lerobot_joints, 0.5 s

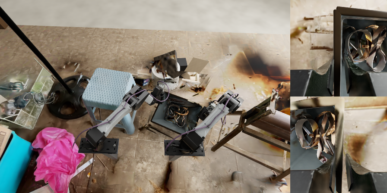R joints -47 168 71 29 -30 -11, 306 -440 -302, 59 10 -80, -37 -85 -38, 18. L joints -39 182 115 22 4 -23, 434 -149 -297, 50 -48 -72, -38 -87 31, 19. Camera -148 -31 844, 48 2 -88, 3 -100 -1
{"right_j1.pos": -46.9, "right_j2.pos": 168.4, "right_j3.pos": 71.5, "right_j4.pos": 29.3, "right_j5.pos": -30.0, "right_j6.pos": -10.6, "right_grip.pos": 21, "left_j1.pos": -38.5, "left_j2.pos": 182.4, "left_j3.pos": 114.6, "left_j4.pos": 21.5, "left_j5.pos": 3.6, "left_j6.pos": -23.0, "left_grip.pos": 22}

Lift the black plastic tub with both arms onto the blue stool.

{"right_j1.pos": -46.7, "right_j2.pos": 164.5, "right_j3.pos": 68.7, "right_j4.pos": 28.4, "right_j5.pos": -29.6, "right_j6.pos": -10.2, "right_grip.pos": 0, "left_j1.pos": -38.2, "left_j2.pos": 178.8, "left_j3.pos": 110.8, "left_j4.pos": 21.6, "left_j5.pos": 3.9, "left_j6.pos": -23.3, "left_grip.pos": 0}
